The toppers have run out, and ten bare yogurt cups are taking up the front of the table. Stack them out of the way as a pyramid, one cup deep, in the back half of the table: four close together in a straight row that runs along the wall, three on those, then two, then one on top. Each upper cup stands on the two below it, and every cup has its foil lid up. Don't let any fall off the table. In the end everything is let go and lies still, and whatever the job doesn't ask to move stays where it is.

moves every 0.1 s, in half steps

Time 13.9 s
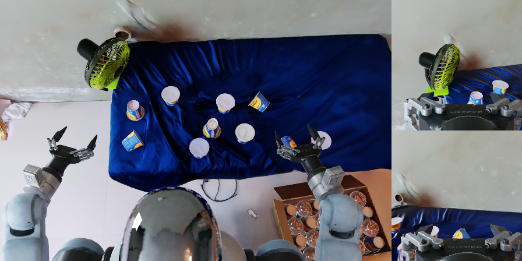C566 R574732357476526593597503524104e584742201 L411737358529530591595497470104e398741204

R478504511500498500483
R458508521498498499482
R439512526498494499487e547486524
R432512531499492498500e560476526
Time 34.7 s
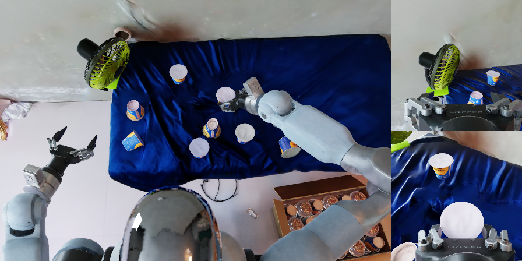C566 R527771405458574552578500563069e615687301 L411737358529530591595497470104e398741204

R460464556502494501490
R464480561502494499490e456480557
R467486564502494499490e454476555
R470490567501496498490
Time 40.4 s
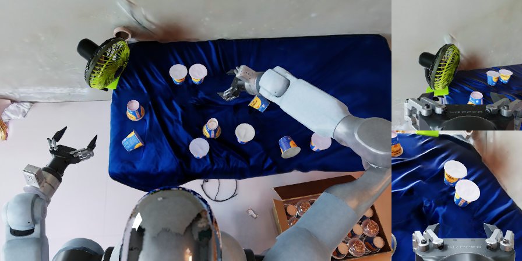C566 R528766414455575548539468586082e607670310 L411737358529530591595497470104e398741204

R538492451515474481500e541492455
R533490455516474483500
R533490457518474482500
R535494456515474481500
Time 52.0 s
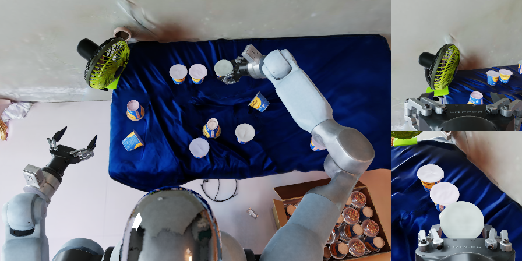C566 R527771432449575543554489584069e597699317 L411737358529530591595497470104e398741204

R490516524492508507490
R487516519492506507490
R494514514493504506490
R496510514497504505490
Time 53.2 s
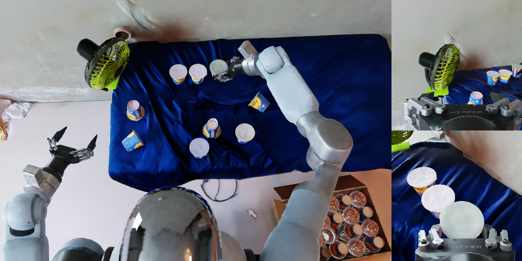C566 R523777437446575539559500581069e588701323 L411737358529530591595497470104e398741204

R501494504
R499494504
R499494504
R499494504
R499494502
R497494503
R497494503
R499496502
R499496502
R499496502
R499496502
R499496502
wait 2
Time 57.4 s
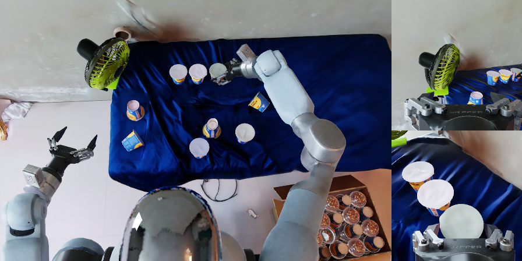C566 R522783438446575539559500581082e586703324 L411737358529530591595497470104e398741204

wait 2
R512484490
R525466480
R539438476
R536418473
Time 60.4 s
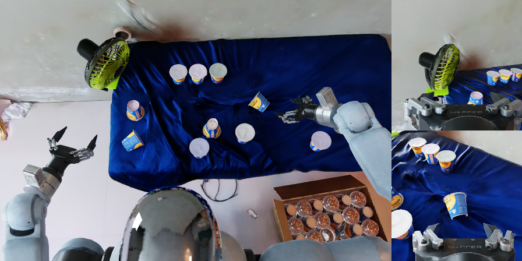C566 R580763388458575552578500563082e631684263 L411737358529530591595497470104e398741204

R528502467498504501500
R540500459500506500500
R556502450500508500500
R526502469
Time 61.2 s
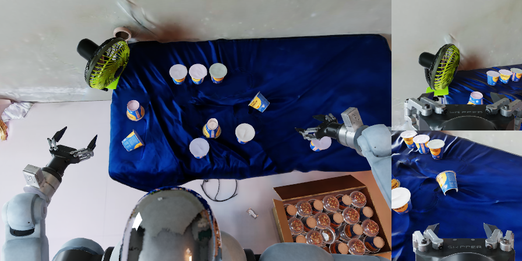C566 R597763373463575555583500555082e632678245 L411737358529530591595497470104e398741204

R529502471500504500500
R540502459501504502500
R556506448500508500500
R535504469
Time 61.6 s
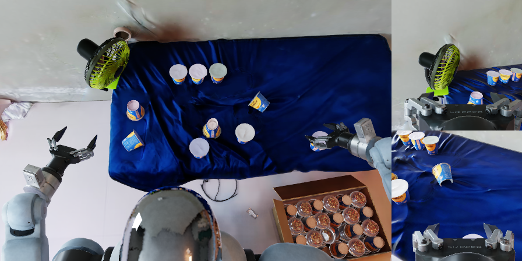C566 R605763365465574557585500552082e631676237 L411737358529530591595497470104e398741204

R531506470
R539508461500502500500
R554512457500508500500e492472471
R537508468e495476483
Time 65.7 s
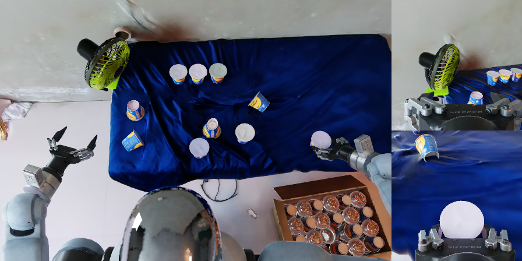C566 R614784363467574559588500548069e632677244 L411737358529530591595497470104e398741204

R500476500
R500454500
R500420508
R495404510504496499490
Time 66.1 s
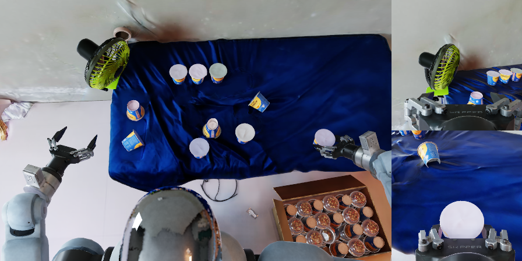C566 R615774362468575558588501548069e631676240 L411737358529530591595497470104e398741204

R471408536504494499490
R449422559502494499490
R436444567504492501490
R445464560504492501490
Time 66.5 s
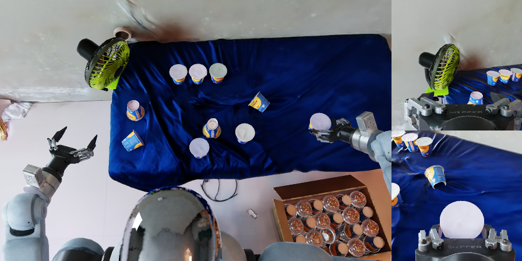C566 R606762372465575557586501551069e632677243 L411737358529530591595497470104e398741204

R449476555502494499490
R473480537
R473482537502496499490
R464486548500496500490
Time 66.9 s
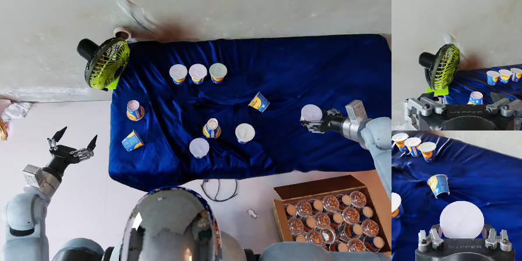C566 R598760379464575555584501554069e632680250 L411737358529530591595497470104e398741204

R447480560502492501490
R473484537
R475486536502496499490
R464488548502496499490
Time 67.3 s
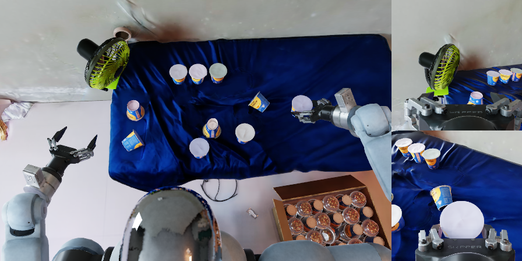C566 R591759388462575554582501557069e631683259 L411737358529530591595497470104e398741204

R444486558502494499490
R473488535e495520531
R473488537504496499490e493522533
R466498548502494499490
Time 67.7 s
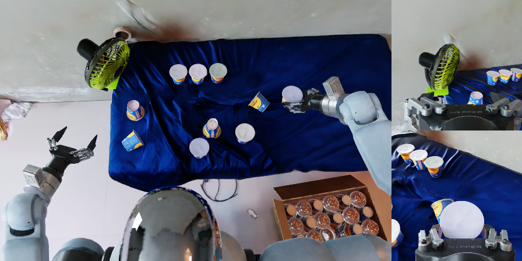C566 R583758396460575553580500560069e630687268 L411737358529530591595497470104e398741204

R447498555501492502490
R473490537
R477492536502498499490
R464496548502496499490
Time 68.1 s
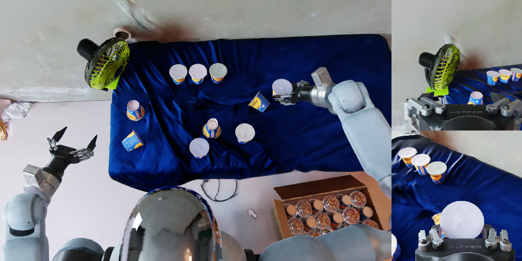C566 R575759404458575551578500563069e627690278 L411737358529530591595497470104e398741204

R446496558502492501490
R475496535
R479500535502498499490
R466504548502496499490e474494554
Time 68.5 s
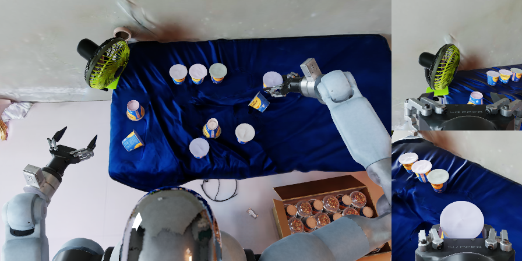C566 R568760413456575550575500566069e623692287 L411737358529530591595497470104e398741204

R447504555500492500490e465492567
R477500536
R480502537502498499490
R468510547
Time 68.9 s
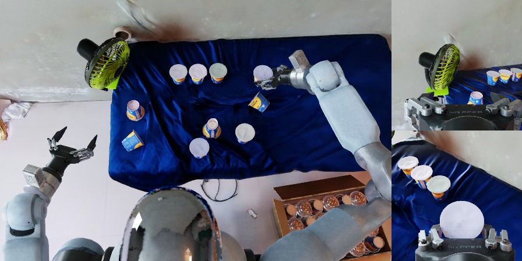C566 R560762421455575548573500568069e617692297 L411737358529530591595497470104e398741204

R449512553502494501490
R474504533
R482510532e475490535
R469520545500498500490e460494547
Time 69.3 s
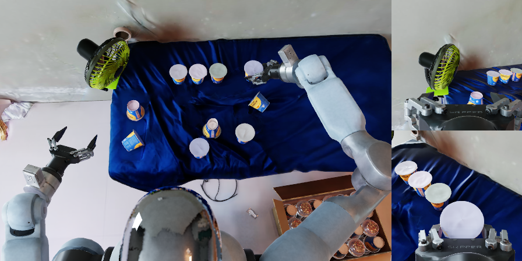C566 R553766428453574548572501570069e611693306 L411737358529530591595497470104e398741204

R457522546499494498490
R481512533
R493512525
R490518522502500499490
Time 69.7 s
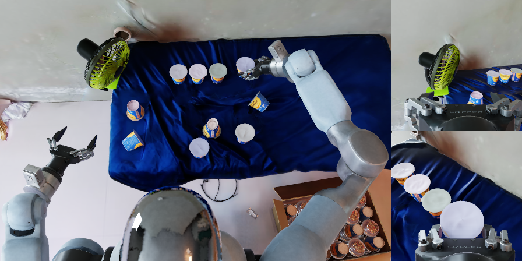C566 R547769435452574547570500571069e603695313 L411737358529530591595497470104e398741204

R484524517
R489522514
R493514511500498500490
R492510509
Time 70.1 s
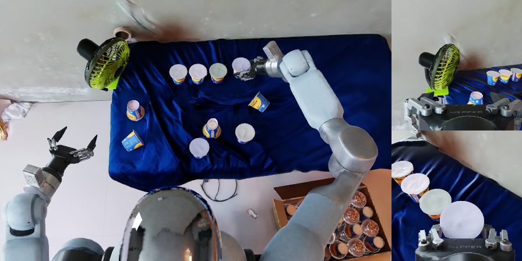C566 R544774437452574546569500572069e599696316 L411737358529530591595497470104e398741204

R497510509
R494510508e489494512
R494510508e489492512
R495506510
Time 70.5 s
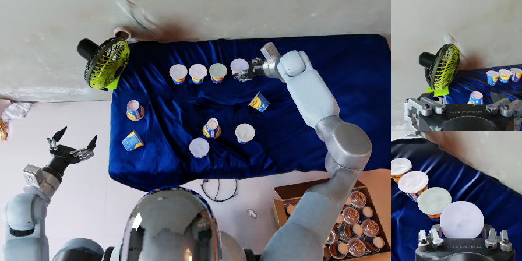C566 R543777438452575546569501572069e597696318 L411737358529530591595497470104e398741204

R497498509
R499494504
R501494502
R499494502
R499494502
R499494502
R499494502
R499494502
R499494502
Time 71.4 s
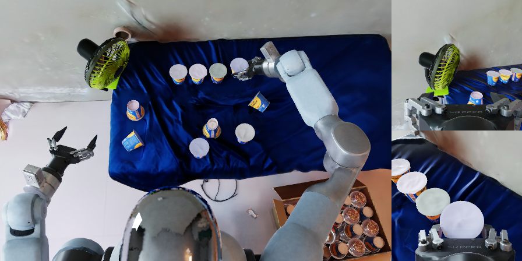C566 R543777439452575546569500572069e596696319 L411737358529530591595497470104e398741204

R499496502
hold
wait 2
R498510501
R496520499
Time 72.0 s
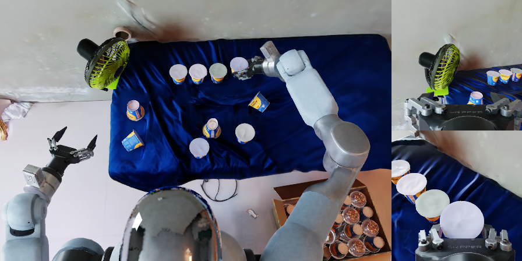C566 R543777439452574547569500572069e596697319 L411737358529530591595497470104e398741204

R497528497
R499526496
R501520498
R499520498
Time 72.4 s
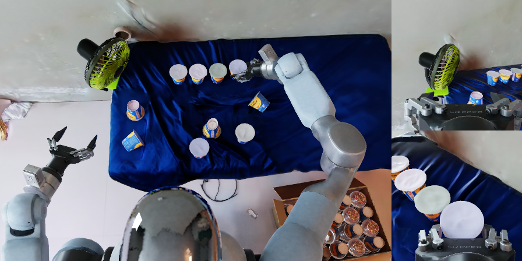C566 R542780439452574546569500572069e595698319 L411737358529530591595497470104e398741204

R499520498
R499522498
R501514498
R501510498
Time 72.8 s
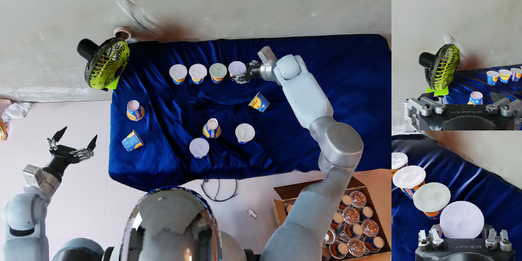C566 R542783439452574546569500572069e594699320 L411737358529530591595497470104e398741204

R501506498
R501506498
R501506498
R501506498
R501506498
R501506498
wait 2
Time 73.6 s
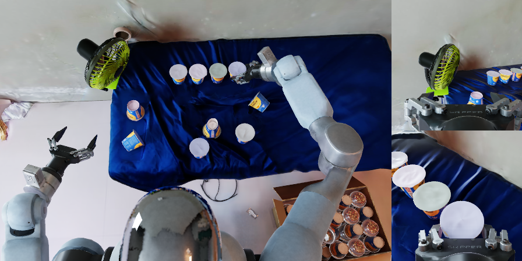C566 R542783439452574546569500572069e594700320 L411737358529530591595497470104e398741204

hold
hold
R500500500500498500515
R500500500500498500515
R500500500500500500513
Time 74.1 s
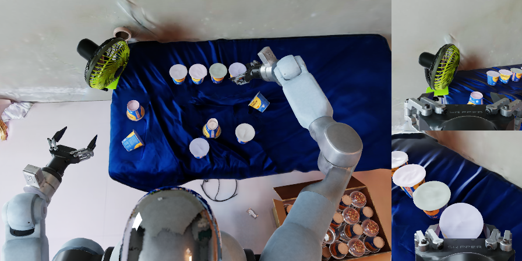C566 R542783439451574546569500573080e594700320 L411737358529530591595497470104e398741204

R500500500500500500505
hold
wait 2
R511482488
R523464479
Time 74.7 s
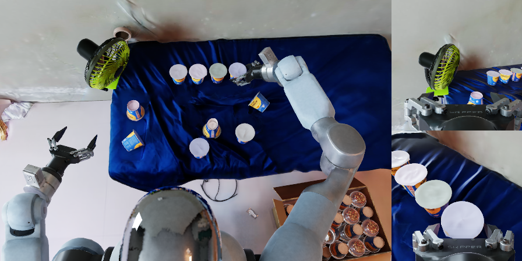C566 R544782437451575546569500573082e596698318 L411737358529530591595497470104e398741204

R533440471498498499500
R530426466495496497500
R534430461487492491500
R536440454477488486500
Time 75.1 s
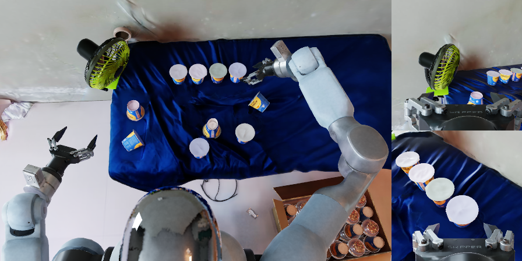C566 R552770428453580537566504575082e603690315 L411737358529530591595497470104e398741204

R539452455475488485500
R544462458475488485500
R547474455475488485500
R548476459475488485500
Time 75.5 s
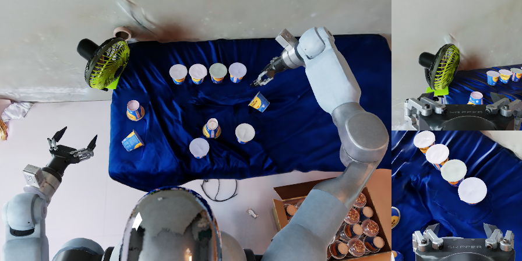C566 R560763417459590514558513580082e599680318 L411737358529530591595497470104e398741204

R548482457475490485500
R543486462480492487500
R536490473485494490500
R522508483489496493500e473484516
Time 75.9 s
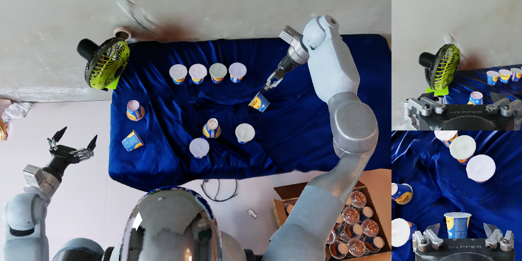C566 R566761410466594499554521581082e593675322 L411737358529530591595497470104e398741204

R509520489492496494500e473490516
R511524488494498493500
R504518493495498497500
R503518491495498497500
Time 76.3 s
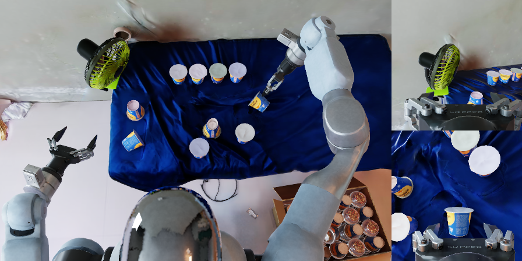C566 R568765408469595494553523582082e589675325 L411737358529530591595497470104e398741204

R504516493495498497500
R504514493e482498510
R505516494495500497500e482496510
R510514493494498495500
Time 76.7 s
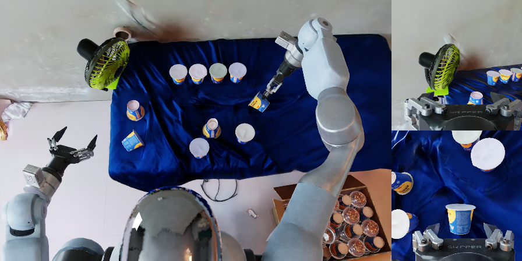C566 R568768406470595490552525582082e587675327 L411737358529530591595497470104e398741204

R502506499
R503506497
R502502499
hold
R493526496
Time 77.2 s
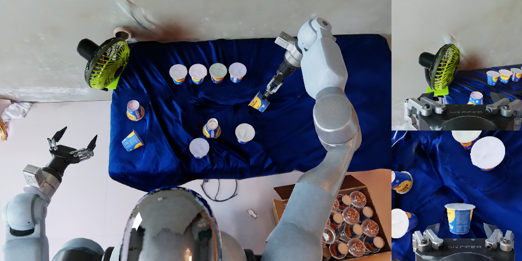C566 R568769406471595490552525582082e586676327 L411737358529530591595497470104e398741204

R485548492
R481552487
R489528493
R491520497
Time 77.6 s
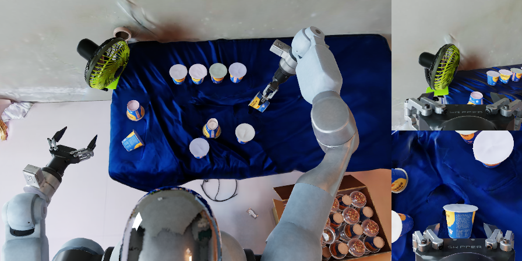C566 R566777405471595490552525582082e586679327 L411737358529530591595497470104e398741204

R489522499
R488526495e495500504
R488522495e493496504
R499516496
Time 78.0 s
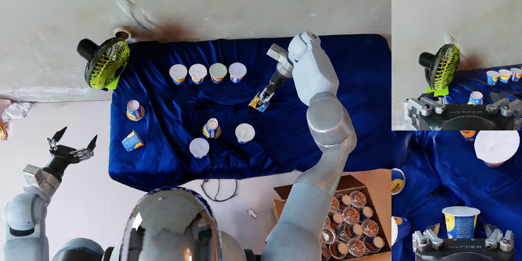C566 R564782404470595489552525581082e584680328 L411737358529530591595497470104e398741204

R498512499
R495514497
R494516495
R493512496
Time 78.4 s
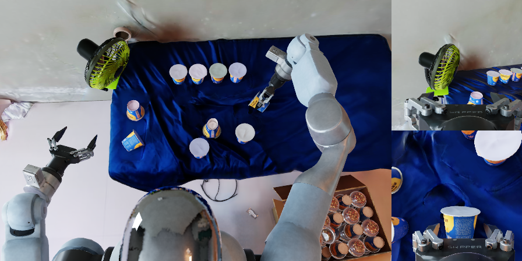C566 R564784404471595490552525582082e584681328 L411737358529530591595497470104e398741204

R493506498
R494502500
R496502501
hold
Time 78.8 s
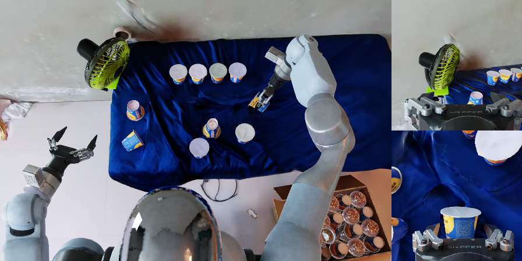C566 R564785404471595489552525582082e584682328 L411737358529530591595497470104e398741204

Re498492501
Re500490500
hold
R501496502
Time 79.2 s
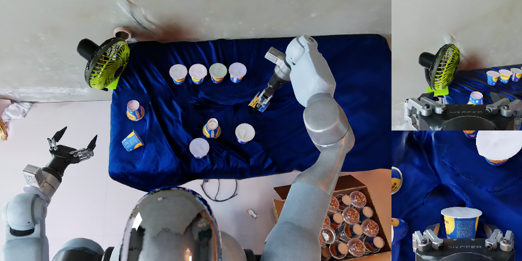C566 R563785404470595489552525582082e583681328 L411737358529530591595497470104e398741204

hold
hold
hold
hold
R500500500499502498460
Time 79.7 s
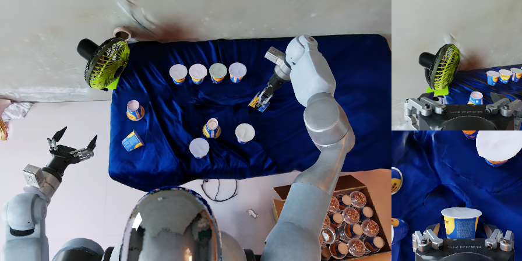C566 R563785404471595489552525581077e583681328 L411737358529530591595497470104e398741204

R500500500499502498460
R500500500500500500460
R500500500500500500471
R500500500500500500471
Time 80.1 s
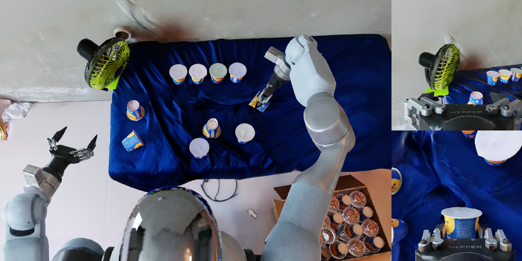C566 R563785404471595489553525581057e584680328 L411737358529530591595497470104e398741204

R500500500500500500471
R500476500
R500452500
R488428508506500507490
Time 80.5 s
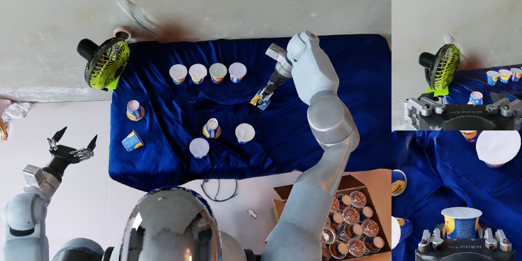C566 R563779404470595490553525581057e585677327 L411737358529530591595497470104e398741204

R474422512512500513490
R451440519516502520490
R434458524517502522490
R444478515511500517490
